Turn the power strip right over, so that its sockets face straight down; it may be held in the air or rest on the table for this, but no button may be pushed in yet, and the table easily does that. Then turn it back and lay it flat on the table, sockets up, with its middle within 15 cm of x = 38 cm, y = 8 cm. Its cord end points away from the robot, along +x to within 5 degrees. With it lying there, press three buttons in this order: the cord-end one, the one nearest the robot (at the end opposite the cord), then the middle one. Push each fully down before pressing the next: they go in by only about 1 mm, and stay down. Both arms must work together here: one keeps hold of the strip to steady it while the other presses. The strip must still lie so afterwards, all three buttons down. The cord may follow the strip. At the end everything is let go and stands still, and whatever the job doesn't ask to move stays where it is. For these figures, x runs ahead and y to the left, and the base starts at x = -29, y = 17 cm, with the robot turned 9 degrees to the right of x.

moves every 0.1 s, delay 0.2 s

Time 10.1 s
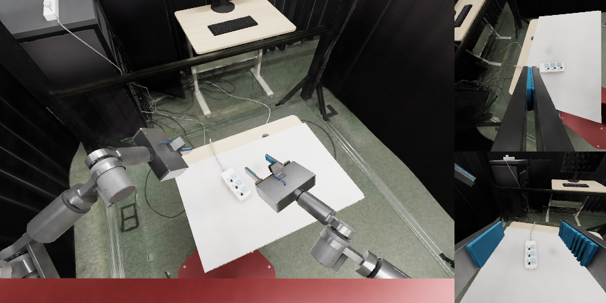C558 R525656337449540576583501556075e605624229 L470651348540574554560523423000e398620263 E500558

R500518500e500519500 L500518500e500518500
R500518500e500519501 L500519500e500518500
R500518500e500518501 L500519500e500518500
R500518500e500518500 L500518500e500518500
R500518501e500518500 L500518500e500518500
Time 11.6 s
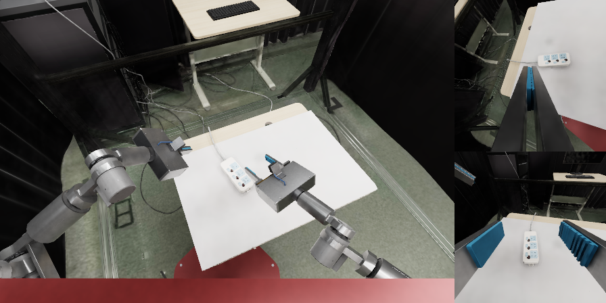C558 R525656337448540576583501556075e605624229 L470651348541574554560523423000e398620263 E500558

R500518500e501518500 L500518500e500518500
R500518500e500518500 L500518500e500518500
R500518500e500518500 L500518500e500518500
R500518500e500518500 L500518500e500518500
R500518500e500518500 L500518500e500518500
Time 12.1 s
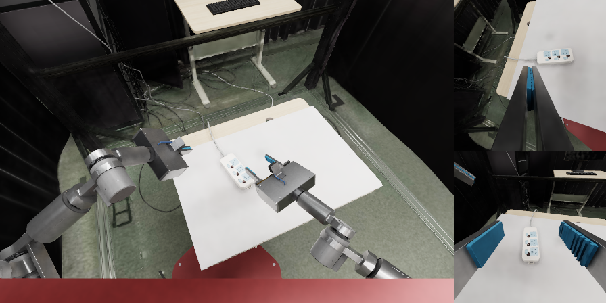C558 R525656337448540576583501556075e605624229 L470651348541574554560523423000e398620263 E500558

R500518500e501518501 L500518500e500518500
R500518500e501518501 L500518500e500518500
R501518500e500518500 L500518500e500518500
R500518500e500518500 L500518500e500518500
R500518500e500518501 L500518500e500518500
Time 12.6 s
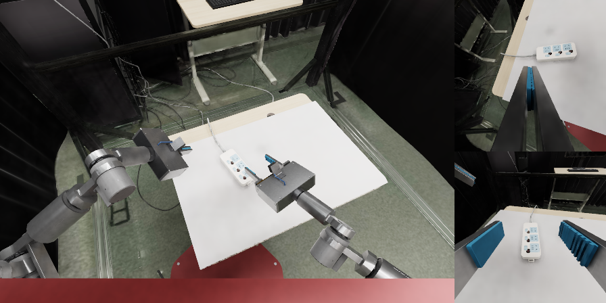C558 R525656337448540576583501556075e605624229 L470651348541574554560523423000e398620263 E500558

R500518500e500518500 L500519500e500518500
R500519500e500518500 L500518500e500518500
R500518500e500518500 L500518500e500518500
R500518500e500518500 L500518500e500518500
R500518500e500519501 L500518500e500519500
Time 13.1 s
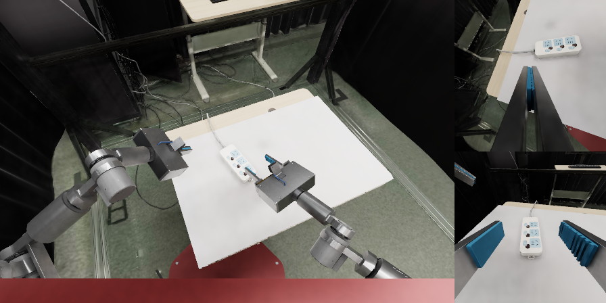C558 R525656337448540576583501556075e605624229 L470651348541574554560523423000e398620263 E500558

R500518500e500518501 L500518500e500518500
R500518500e500518501 L500518500e500518500
R500518500e500518500 L500518500e500518500
R500519500e500518500 L500519500e500518500
R500518501e500518500 L500518500e500518500
